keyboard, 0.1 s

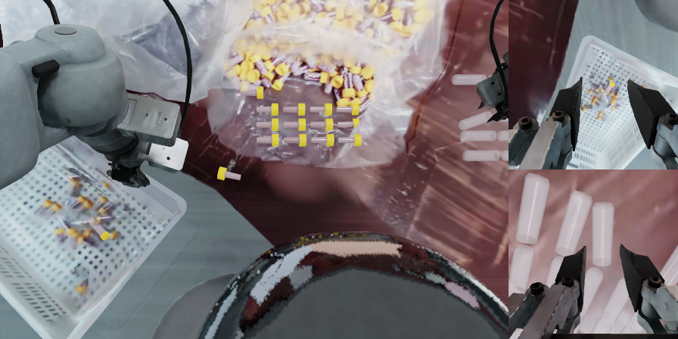R 430 734 335, 0 100 -1, -35 0 94, 28. L -169 668 201, 1 100 -1, -22 0 -98, 36. Camera 1233, 0 96 29, 100 0 0

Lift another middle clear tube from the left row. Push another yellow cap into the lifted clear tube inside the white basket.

R> x1 L> d11 f1 w3
